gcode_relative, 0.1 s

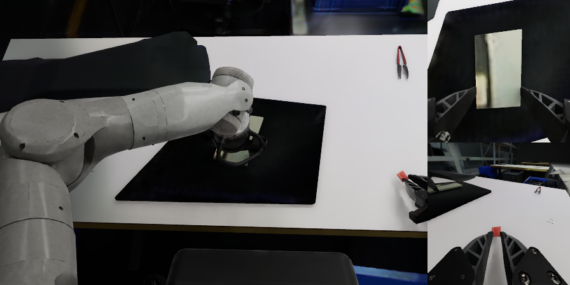R 404 -333 30, 75 43 -50, 50 -87 -1, 16. L 478 44 29, 17 -4 -98, -28 -96 -1, 76. Camera 5 8 868, 51 8 -86, 5 -100 -7

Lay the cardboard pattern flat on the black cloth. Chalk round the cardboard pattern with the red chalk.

T1 G91 G1 X0.0 Y0.0 Z0.0 A0.0 B0.0 C0.0 S0.0
T2 G91 G1 X1.8 Y-0.5 Z-0.3 A0.0 B0.0 C0.0 S60.4
